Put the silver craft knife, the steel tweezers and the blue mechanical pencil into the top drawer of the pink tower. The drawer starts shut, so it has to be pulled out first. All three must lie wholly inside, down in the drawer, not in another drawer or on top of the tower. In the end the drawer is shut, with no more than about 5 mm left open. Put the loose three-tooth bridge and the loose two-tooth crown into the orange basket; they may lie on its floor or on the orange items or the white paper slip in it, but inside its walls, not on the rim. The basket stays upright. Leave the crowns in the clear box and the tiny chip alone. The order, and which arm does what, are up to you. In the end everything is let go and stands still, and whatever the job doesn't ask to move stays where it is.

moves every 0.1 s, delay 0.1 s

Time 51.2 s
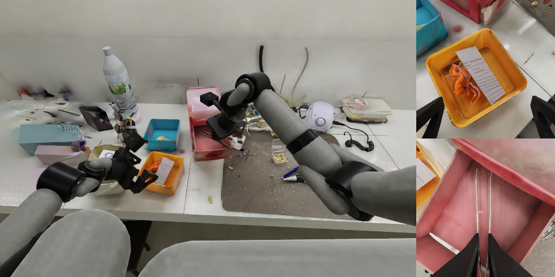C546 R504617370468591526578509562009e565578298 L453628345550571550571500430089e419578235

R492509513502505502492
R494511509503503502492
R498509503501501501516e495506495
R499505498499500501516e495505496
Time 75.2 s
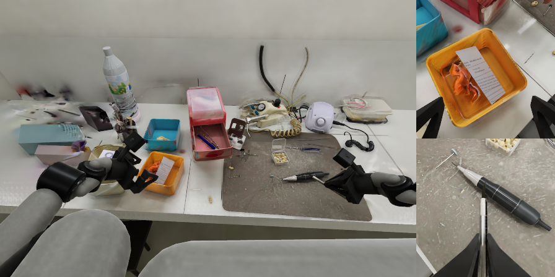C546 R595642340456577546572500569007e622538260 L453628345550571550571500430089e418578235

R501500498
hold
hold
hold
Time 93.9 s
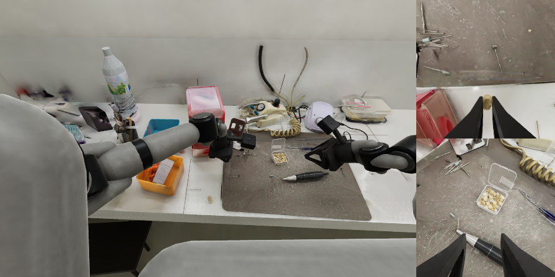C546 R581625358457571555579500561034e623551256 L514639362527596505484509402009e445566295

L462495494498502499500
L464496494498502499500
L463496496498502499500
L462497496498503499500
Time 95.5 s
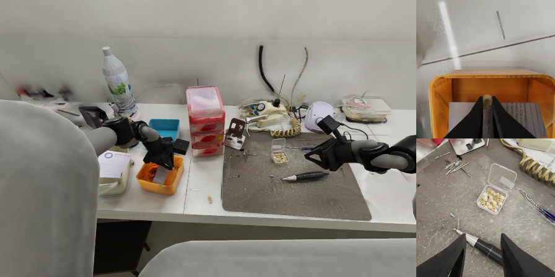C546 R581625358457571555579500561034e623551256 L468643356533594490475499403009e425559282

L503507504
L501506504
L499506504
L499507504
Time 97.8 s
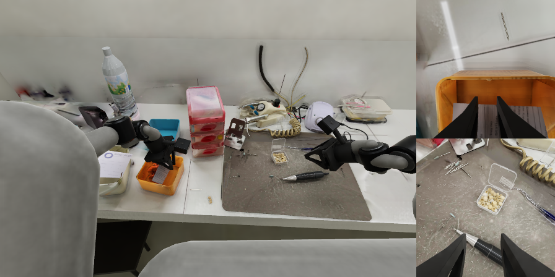C546 R581625358457571555579500561035e623551256 L469640358533594492475501403019e425559282

L515494488498515499500
L522501486497519499505
L523503487497519499505
L520500490499519499506
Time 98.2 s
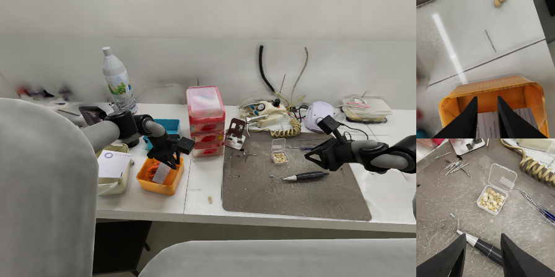C546 R581625358457571555579500561035e623551256 L474637354532593484456499410021e425558283

L520499490499519499500
L521500489498519499505
L521501489498519499500
L520501489498519499505
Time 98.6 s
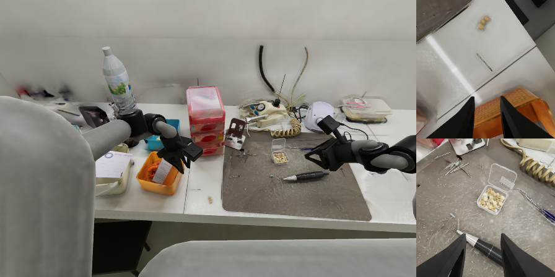C546 R581625358457571555579500561035e623551256 L482637350528593475434499425027e430560287

L520502489498519499500e517495516
L520505489498519499500e519494517
L521503492499518499500
L520504495500517499500
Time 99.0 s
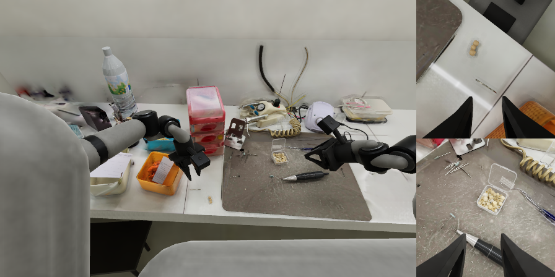C546 R581625358457571555579500561035e623551256 L490640345521591465416499445030e436561292

L518506493499515499500
L514507493499511500500e518494513
L507503497500506500500e512488511
L505500499500506500500
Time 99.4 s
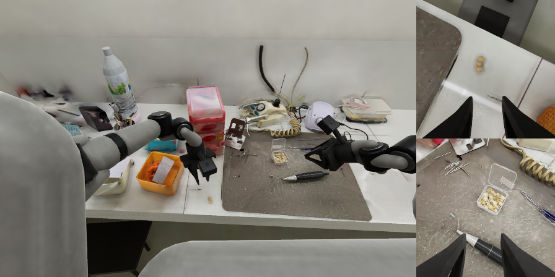C546 R581625358457571555579500561035e623551256 L496643342515591461408499461030e444562297

L506498501500506499500
L508502497500506500500
L507503496500506500500e512493508
L505504496499506500500e514491509
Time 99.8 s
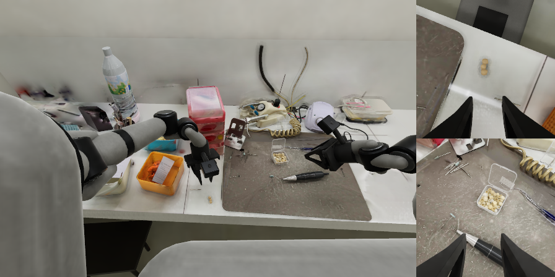C546 R581625358457571555579500561035e623551256 L498644342513591460405500469030e447561299

L505502499499506500500
L507498501501504499500
L504498500
Le502495502
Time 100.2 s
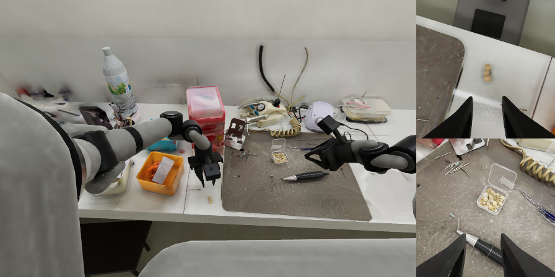C546 R581625358457571555579500561035e623551256 L500645341511591459403500475030e451559301

Le502495502
L499499500
L500498500
hold
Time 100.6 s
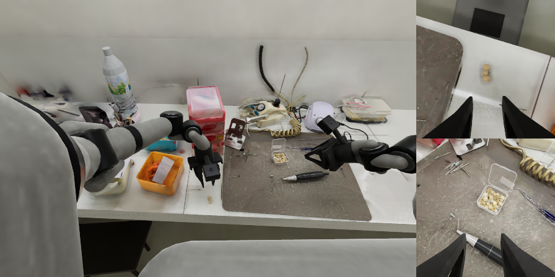C546 R581625358457571555579500561035e623551256 L500645341510591459403500475030e452559301

L502511492499502500496
L505523484500503500500
L505520485
L503519486
L503519492
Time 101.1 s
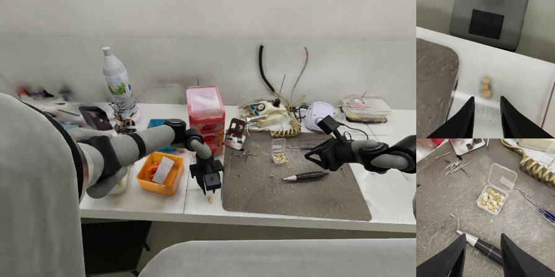C546 R581625358457571555579500561035e623551256 L500652337509591459402500478026e452562301

L504516494
L503514493
L501510496499500500495
L501506498499500500495
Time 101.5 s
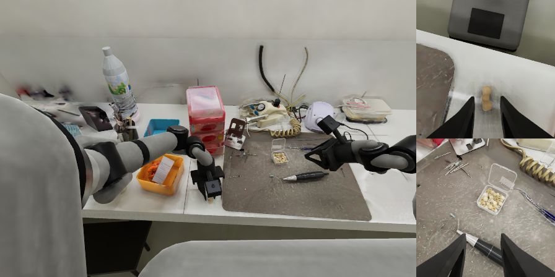C546 R581625358457571555579500561035e623551256 L501657335509591459403500478025e454565300

L502503498499500500490
L502502498500501500490
L500501498500500500492
L500501498500500500494
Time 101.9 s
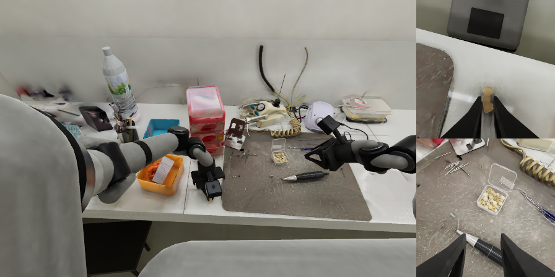C546 R581625358457571555579500561035e623551256 L501658336508591459402499478011e455565300

L501501498500500499495
L501501498499500499495
L500501498499500500495
L499501498500500500495
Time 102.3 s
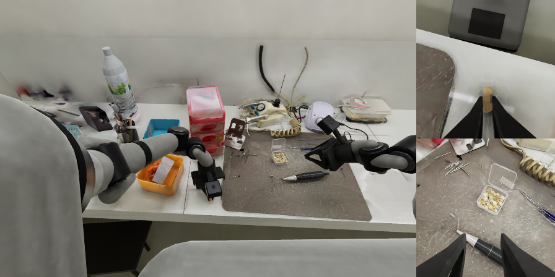C546 R581625358457571555579500561035e623551256 L502658335509591459402500478009e455565300

L500496499500500500505
L500492499
L499477500500492501500
L499463503501485501500
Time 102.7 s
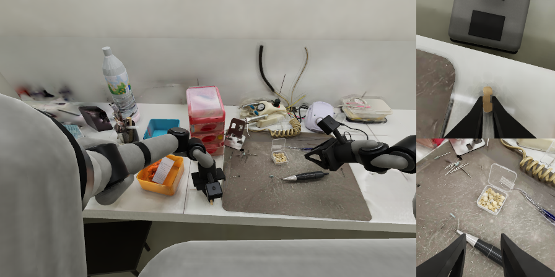C546 R581625358457571555579500561035e623551256 L503657333510590458403500476009e453564299

L494455507503483502500
L492456508503482503500
L494474504501489501500
L496490504501497500500
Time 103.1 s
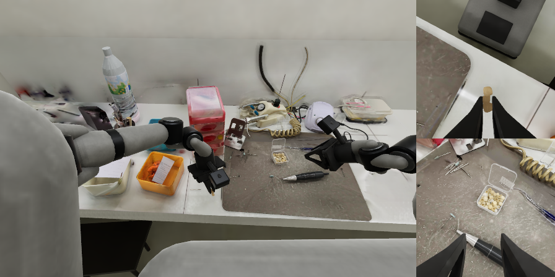C546 R581625358457571555579500561035e623551256 L502642334517592463411498455009e440555296

L499498501
L501498500
L501498501
L501498501
L501498501
hold
L490496505500492500500
L479493510501484501500
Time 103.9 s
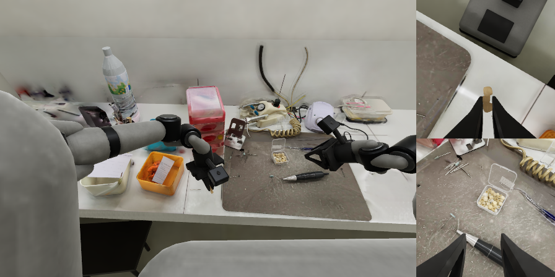C546 R581625358457571555579500561035e623551256 L502641335518592464412499453009e438552295

L470492513501480502500
L470491513501480502500
L473492513502481502500
L474492513502482502500
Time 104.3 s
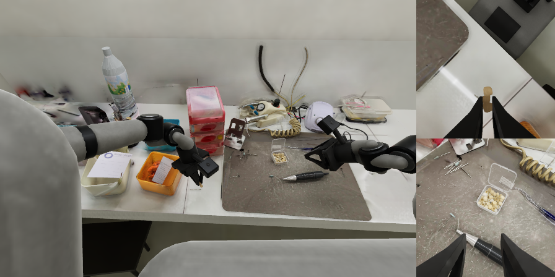C546 R581625358457571555579500561035e623551256 L491638339526592471428498431009e431548291

L470494513501482501500
L467496515501482501500
L477497511501488501500
L477498511502488501500
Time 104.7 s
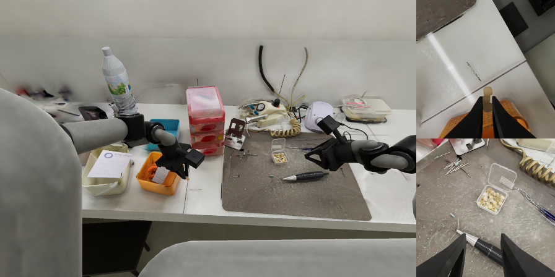C546 R581625358457571555579500561035e623551256 L480637344530593479446498416009e426544287

L473499514501484501500
L476499511501488502500
L475500510501487501500
L473501512501484501500
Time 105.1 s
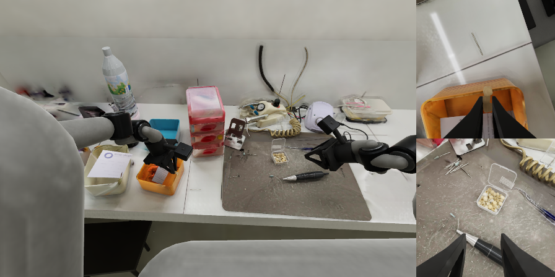C546 R581625358457571555579500561035e623551256 L472636349532594486462500408009e424542285

L476502509500488501500
L488509503500495501500
L500516500
L506520498
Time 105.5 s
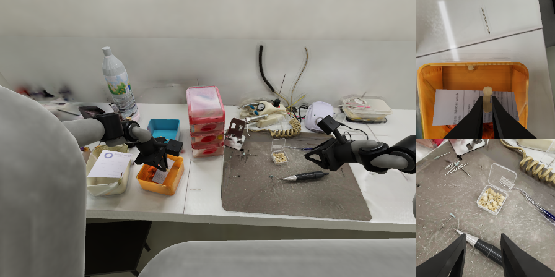C546 R581625358457571555579500561035e623551256 L464639352533594491475500403009e423543283

L505517499
L504512501
L502507502
L501506501
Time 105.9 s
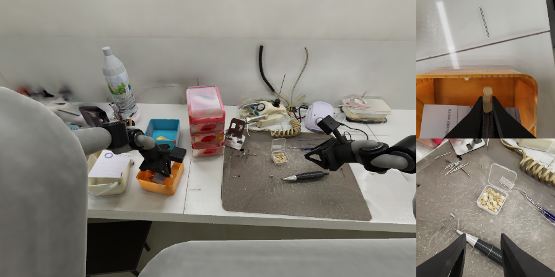C546 R581625358457571555579500561035e623551256 L466645351533594491475499403009e425547285

L501507501
L501508501
L502507500
L502507501
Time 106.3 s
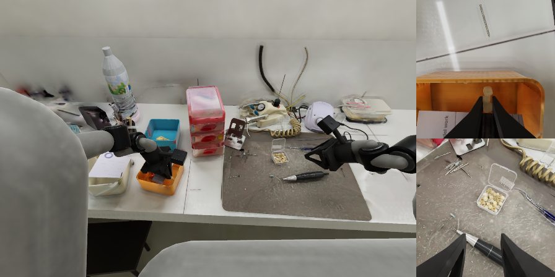C546 R581625358457571555579500561035e623551256 L467648351533594491475499403009e426549285

L500505501
L500502501500499500514
L500500501500499500510
L500499502501500500505
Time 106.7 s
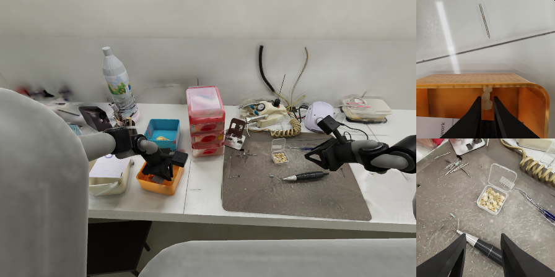C546 R581625358457571555579500561035e623551256 L467649351533594491475499403016e426550285

L499500501
hold
hold
hold
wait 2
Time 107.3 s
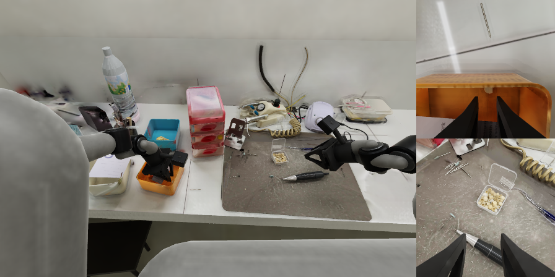C546 R581625358457571555579500561035e623551256 L467649351533594491475500403019e426550285

hold
L498482500
L496464500
L492459504499498497500
L488465507499496494500
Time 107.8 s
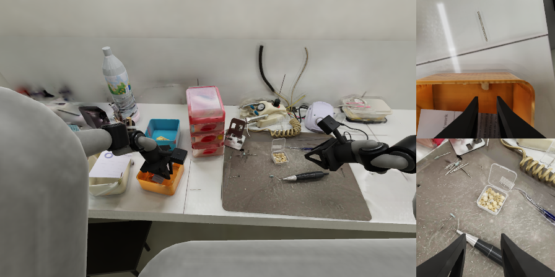C546 R581625358457571555579500561035e623551256 L467642350534594491475500403019e424546284

L488476504498495489510
L489482502496494486510
L488486502495493485513
L487488501495493485508
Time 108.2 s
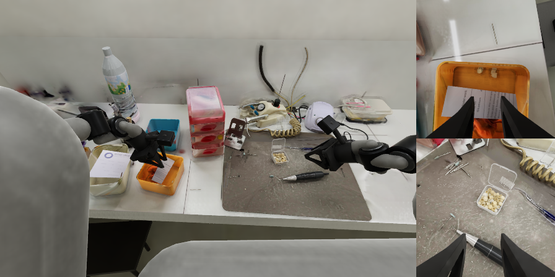C546 R581625358457571555579500561035e623551256 L463631354550586493482502402029e421543281

L488488502496493485511
L488487503496493485508
L493493500497496491500
L497499498499499497500
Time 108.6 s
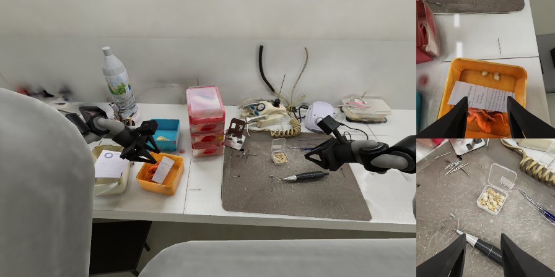C546 R581625358457571555579500561035e623551256 L458627356566575495492501400040e420545280

L502499498
L502498498
L502498499
L502498499
L501499499
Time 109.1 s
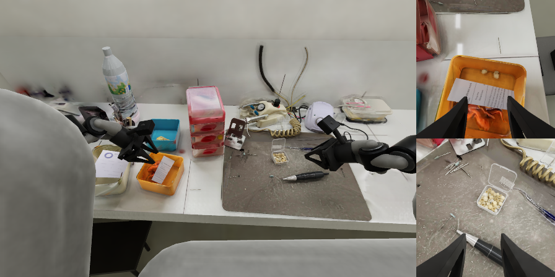C546 R581625358457571555579500561035e623551256 L457627356567574495493501400040e420546280

hold
hold
hold
hold
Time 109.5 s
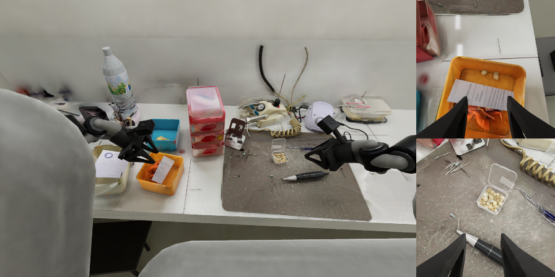C546 R581625358457571555579500561035e623551256 L458626356568574495492501400040e420546280

hold
hold
hold
hold
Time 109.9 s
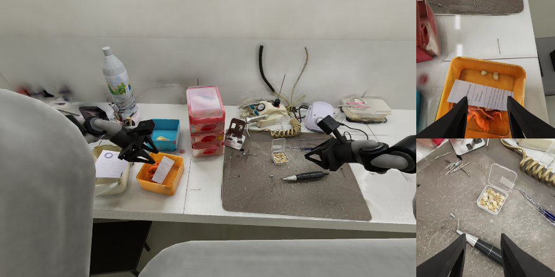C546 R581625358457571555579500561035e623551256 L458626355568574495492500400040e420546280

hold
hold
hold
hold
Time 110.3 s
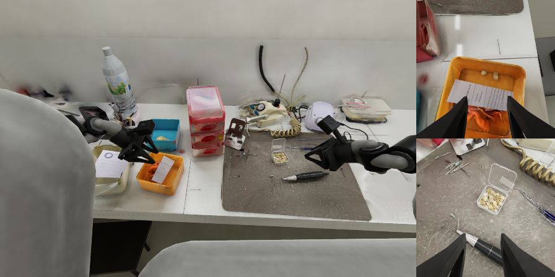C546 R581625358457571555579500561035e623551256 L458626355568574495492500400040e420546280

hold
hold
hold
hold
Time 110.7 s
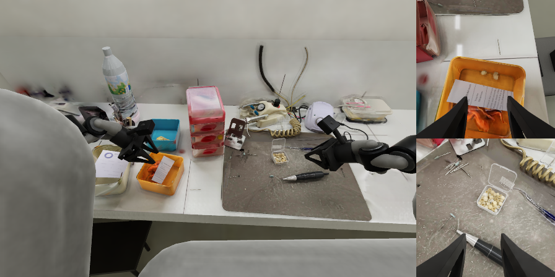C546 R581625358457571555579500561035e623551256 L458626355568574495492500400040e420546280

done
